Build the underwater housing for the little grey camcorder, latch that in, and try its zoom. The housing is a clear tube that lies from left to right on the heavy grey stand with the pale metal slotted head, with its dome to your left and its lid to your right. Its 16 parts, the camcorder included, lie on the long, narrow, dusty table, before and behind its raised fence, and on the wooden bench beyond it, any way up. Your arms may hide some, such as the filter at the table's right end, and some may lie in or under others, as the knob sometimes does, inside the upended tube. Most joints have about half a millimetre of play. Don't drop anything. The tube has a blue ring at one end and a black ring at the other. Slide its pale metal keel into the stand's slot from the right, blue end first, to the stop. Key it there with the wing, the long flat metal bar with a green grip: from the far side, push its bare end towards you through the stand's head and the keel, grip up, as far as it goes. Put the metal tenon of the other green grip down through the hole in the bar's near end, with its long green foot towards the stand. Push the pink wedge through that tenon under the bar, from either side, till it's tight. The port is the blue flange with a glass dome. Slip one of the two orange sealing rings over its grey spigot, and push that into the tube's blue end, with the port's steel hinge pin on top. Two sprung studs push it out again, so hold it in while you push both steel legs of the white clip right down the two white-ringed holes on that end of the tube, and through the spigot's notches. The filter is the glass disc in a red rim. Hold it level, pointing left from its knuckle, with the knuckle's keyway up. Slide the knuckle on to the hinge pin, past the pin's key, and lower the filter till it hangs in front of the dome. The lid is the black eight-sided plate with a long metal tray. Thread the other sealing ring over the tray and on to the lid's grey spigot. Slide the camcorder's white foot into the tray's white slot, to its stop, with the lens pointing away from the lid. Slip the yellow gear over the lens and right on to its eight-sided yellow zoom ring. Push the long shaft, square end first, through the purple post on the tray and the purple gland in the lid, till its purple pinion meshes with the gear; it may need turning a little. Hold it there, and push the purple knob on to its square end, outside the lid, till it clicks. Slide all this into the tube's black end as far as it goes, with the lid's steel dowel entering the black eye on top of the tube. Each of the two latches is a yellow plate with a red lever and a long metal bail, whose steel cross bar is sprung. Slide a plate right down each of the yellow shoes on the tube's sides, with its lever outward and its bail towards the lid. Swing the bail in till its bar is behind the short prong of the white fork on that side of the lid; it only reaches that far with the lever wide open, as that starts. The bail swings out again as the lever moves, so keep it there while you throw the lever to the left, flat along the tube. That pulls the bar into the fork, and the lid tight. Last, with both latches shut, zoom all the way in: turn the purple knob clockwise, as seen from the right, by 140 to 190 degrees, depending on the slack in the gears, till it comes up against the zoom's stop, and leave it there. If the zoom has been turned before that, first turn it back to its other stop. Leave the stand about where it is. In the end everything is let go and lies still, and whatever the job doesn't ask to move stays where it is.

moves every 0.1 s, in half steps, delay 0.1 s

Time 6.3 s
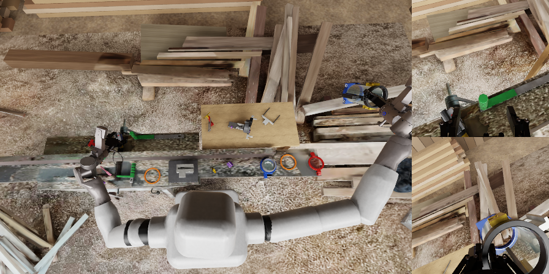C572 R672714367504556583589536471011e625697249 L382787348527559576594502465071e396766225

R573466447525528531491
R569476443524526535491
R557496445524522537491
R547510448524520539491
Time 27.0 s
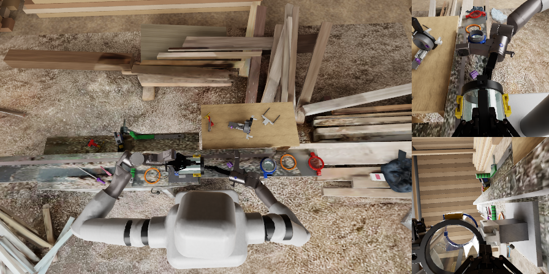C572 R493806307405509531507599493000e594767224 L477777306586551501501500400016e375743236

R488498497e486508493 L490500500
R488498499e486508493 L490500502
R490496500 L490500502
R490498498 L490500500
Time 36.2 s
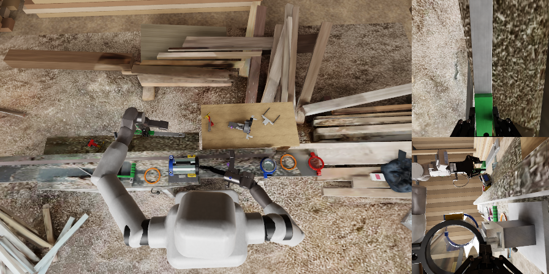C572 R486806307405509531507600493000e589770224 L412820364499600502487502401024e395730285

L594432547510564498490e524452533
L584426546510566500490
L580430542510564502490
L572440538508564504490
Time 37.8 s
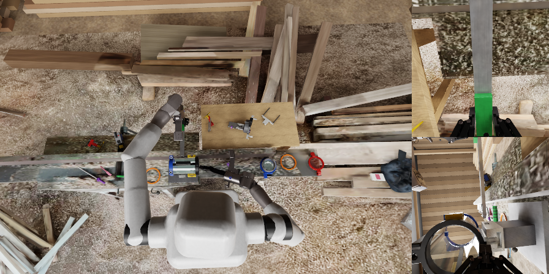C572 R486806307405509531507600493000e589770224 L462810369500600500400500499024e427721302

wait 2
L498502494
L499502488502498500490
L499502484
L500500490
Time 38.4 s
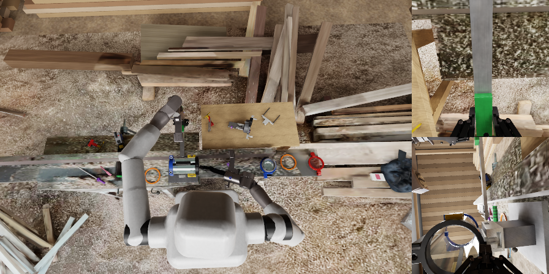C572 R486806307405509531507600493000e589770224 L462811368500600501400500498024e425721302

L500498492
L500498490
L501498488
L500498490e486484499
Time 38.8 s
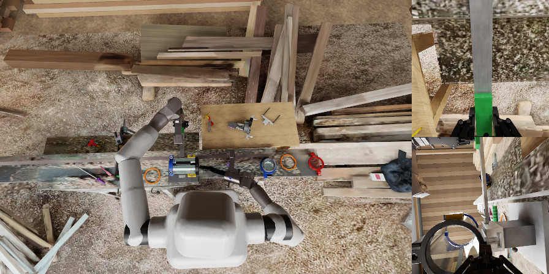C572 R486806307405509531507600493000e589770224 L462811366500600501400500498024e421720301

L501498488e486482499
L497496488
L499498486
L499498486
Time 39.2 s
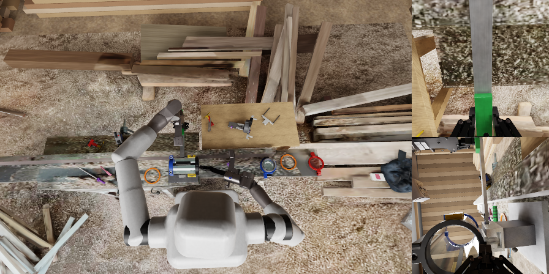C572 R486806307405509531507600493000e589770224 L462811363500600501400500498024e419718301

L499498486
L499498486
L499500486
L499500486
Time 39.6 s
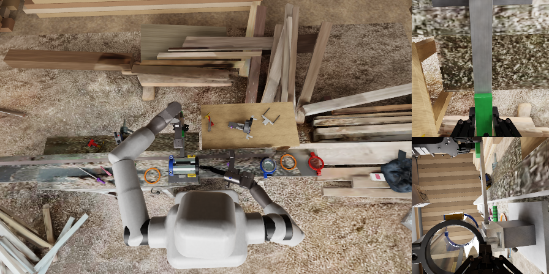C572 R486806307405509531507600493000e589770224 L462811360500600501400500498024e416718300

L498498492
L498498490e494484500
L499498488e492482500
L499498488
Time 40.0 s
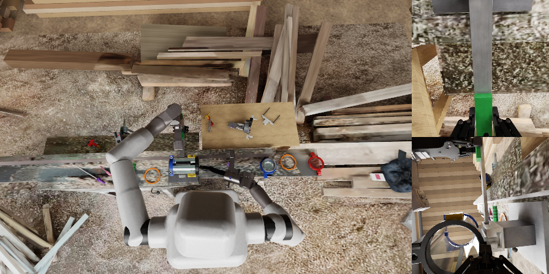C572 R486806307405509531507600493000e589770224 L462811357500600501400500498024e414716299

L499498486
L499498486
L499498486
L499498486
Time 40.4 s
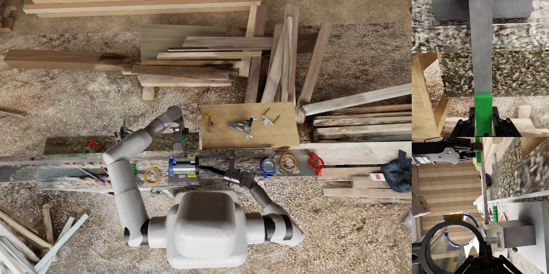C572 R486806307405509531507600493000e589770224 L462811355500600501400500498024e412715299

L499500486
L499500486
L499498486
L499498484
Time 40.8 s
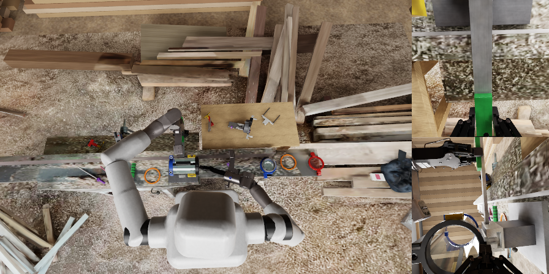C572 R486806307405509531507600493000e589770224 L462811352500600501400500498024e410715298

L499498486
L499500486e492484498
L499500486e494482498
L499498486
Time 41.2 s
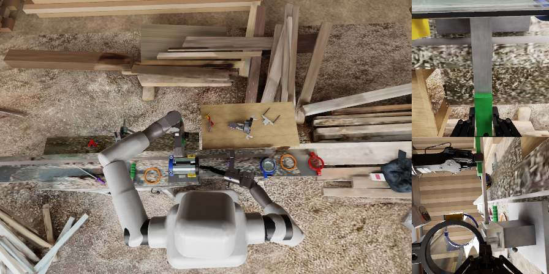C572 R486806307405509531507600493000e589770224 L462811349500600501400500498024e408713297

L499498486
L498498490
L498498494
hold
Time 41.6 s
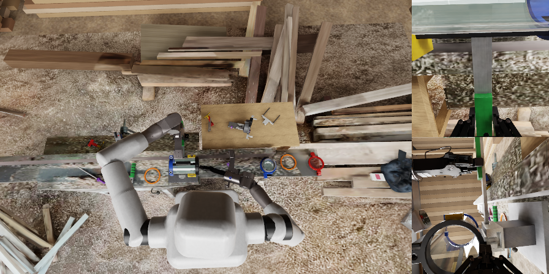C572 R486806307405509531507600493000e589770224 L462811346500600501400500498024e407712297

hold
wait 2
L498500500500500500514
L498500500500500500510
L500500500500500500507
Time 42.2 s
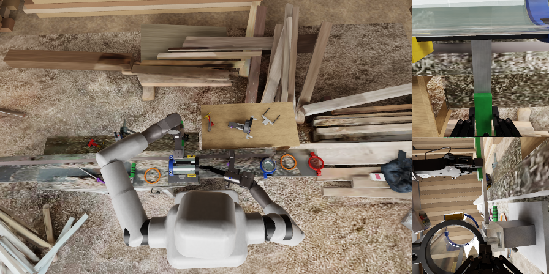C572 R486806307405509531507600493000e589770224 L462811346500600501400500498029e407712297

hold
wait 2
L502500506484502499500
L503500514466502500500
L501500528466498502500
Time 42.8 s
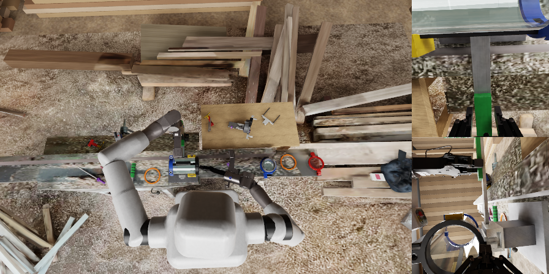C572 R486806307405509531507600493000e589770224 L462810346501600491400500500033e411713298

L501502526470498501500
L497504518484498501467
L497506512498498502467e526498505
L500504502500498500478e506490502
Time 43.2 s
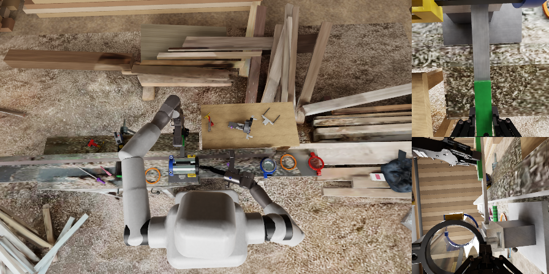C572 R486806307405509531507600493000e589770224 L463810349500597474400500499024e426717303

L498504502502498502477
L500504500502500502477
hold
L498504500
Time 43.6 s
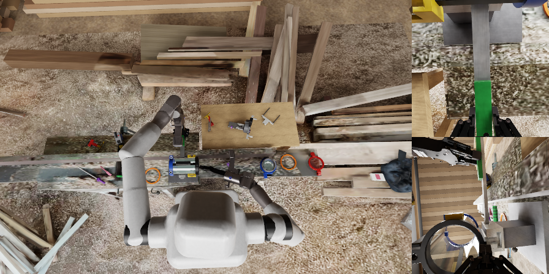C572 R486806307405509531507600493000e589770224 L463810349500597474400500500024e427715303

L498504500
L498504500
L498504500
L498504500
L498504500
L498504500
L496500498
L496496496504498498490
L498498498
Le500488500
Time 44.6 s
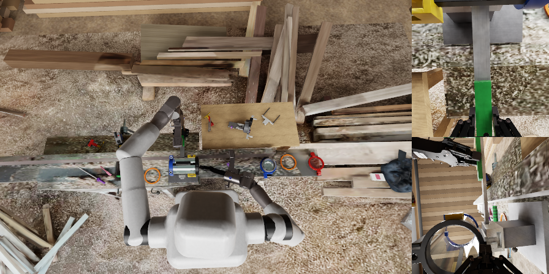C572 R486806307405509531507600493000e589770224 L462810349501597476400500499024e425714303

Le508492502
hold
hold
hold
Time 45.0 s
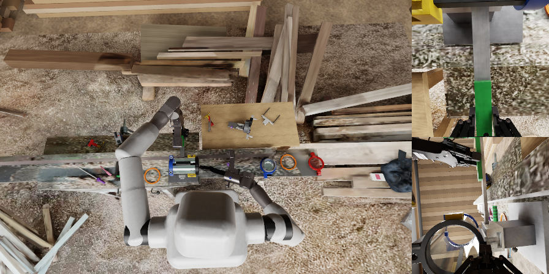C572 R486806307405509531507600493000e589770224 L462810349501597476400501499024e424713303

L500498494
L501498488
L499500486
L499500486
L501500486e496480500
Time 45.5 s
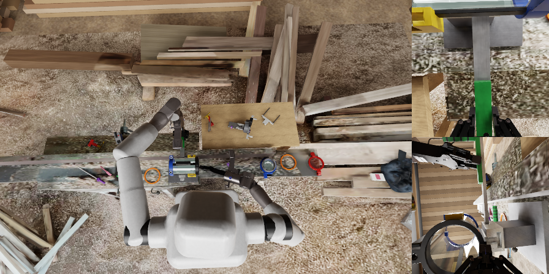C572 R486806307405509531507600493000e589770224 L463810347501597476400501499024e423712302

L501500484e498478500
L499500484
L499500484
L499498486
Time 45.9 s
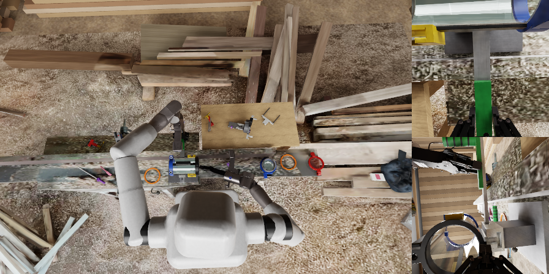C572 R486806307405509531507600493000e589770224 L463810344501597476400500499024e421708302

L501498486
L501500486
L501500486
L499500486
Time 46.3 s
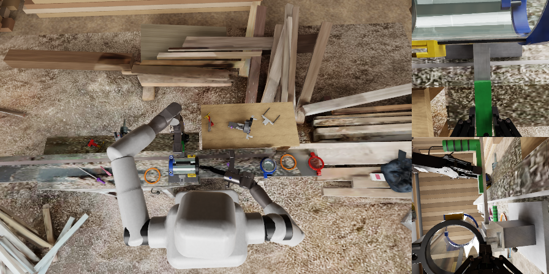C572 R486806307405509531507600493000e589770224 L463810341501597476400500499024e419707301

L499500486
L501500486
L501500486
L500500490
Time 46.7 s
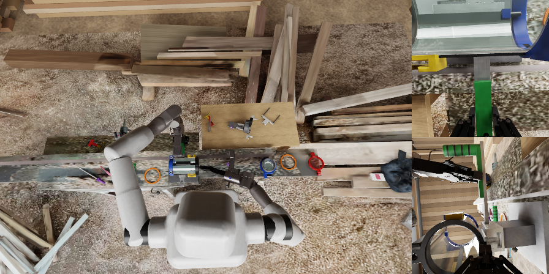C572 R486806307405509531507600493000e589770224 L463810338501597476400500499024e417706301

L500500490
L501500488
L499500486
L499500486
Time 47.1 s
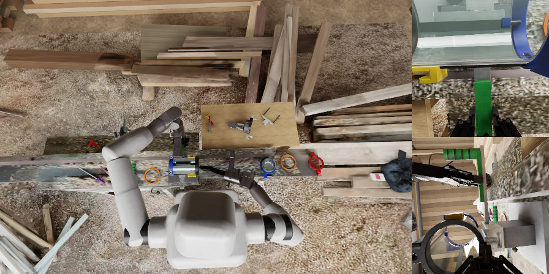C572 R486806307405509531507600493000e589770224 L463810336501597476400500499024e415705300

L501500486
L501500484
L501500484
L501500484
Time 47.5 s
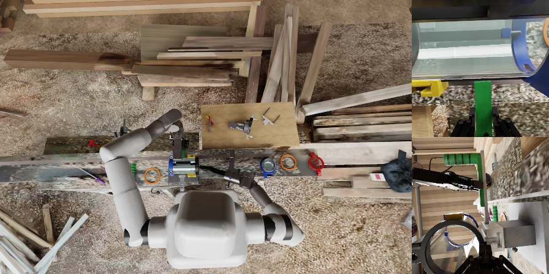C572 R486806307405509531507600493000e589770224 L463810333501597476400500499024e413704299

L501500486
L501500486
L501500484
L501500484
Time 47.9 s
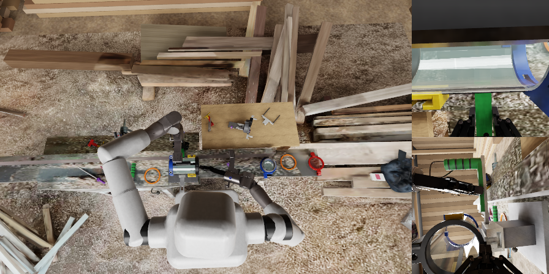C572 R486806307405509531507600493000e589770224 L463810330501597476400500499024e411704299

L501500484
L501500484
L501500484
L501500486
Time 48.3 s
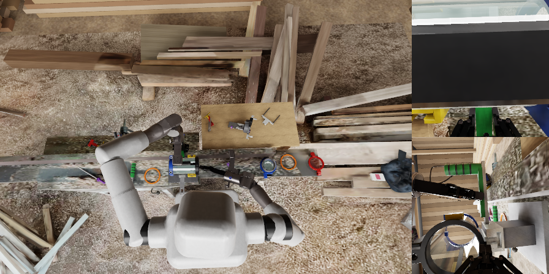C572 R486806307405509531507600493000e589770224 L463810327501597476400500499024e410703298

L500500492
L500500492
L501500488
L501500488
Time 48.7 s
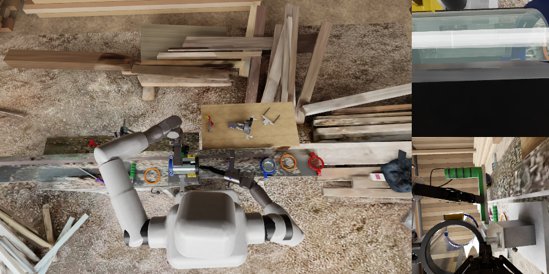C572 R486806307405509531507600493000e589770224 L463810325501597476400500499024e409702297

L500500490
L500500490
L500500490
L500500492
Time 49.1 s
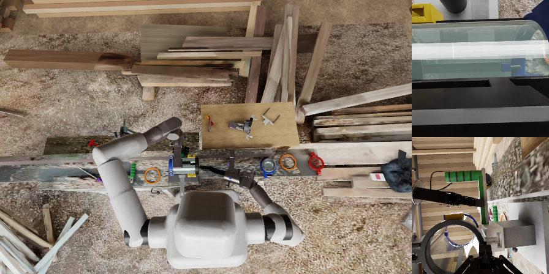C572 R486806307405509531507600493000e589770224 L463810323501597477400500499024e408702297

L500500492
L500502492
L500502492
L500502492
L500502492
L500502492
L500502492
L500502492
L500502492
L500502496498500500514
L500502498500500500512
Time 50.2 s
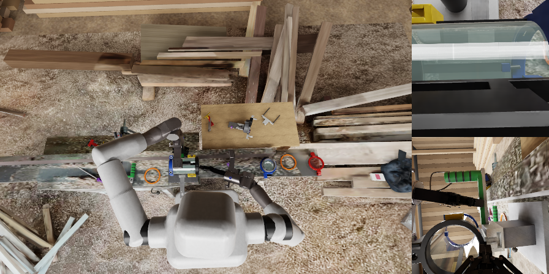C572 R486806307405509531507600493000e589770224 L463809323501597477400501498024e407702297

L500502498500500500509
hold
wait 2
R518500501 L500478504
R534500500 L500456510
